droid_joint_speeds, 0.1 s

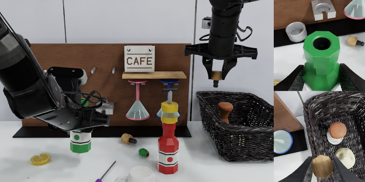R joints 20 119 -108 -21 58 40, 512 -189 197, 49 -11 -86, -24 -97 -2, 26. L joints -31 106 -41 -37 -31 26, 410 146 108, 83 -13 -54, -18 -98 -4, 44. Camera -185 29 355, 96 -2 -28, -2 -100 0

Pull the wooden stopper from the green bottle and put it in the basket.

[-0.20, 0.25, 0.00, -0.55, 0.02, 1.04, 0.86, -0.02, 0.38, 0.15, 0.18, -0.55, -0.40, 0.68]
